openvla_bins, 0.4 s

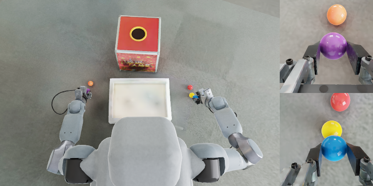R 402 35 1510, -21 -11 97, 89 -42 14, 37. L -385 -15 1528, -1 -36 93, 100 -2 1, 37. Camera 1490, 0 -32 -95

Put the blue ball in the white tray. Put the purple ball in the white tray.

119 121 107 128 127 128 0 136 122 107 128 128 128 0
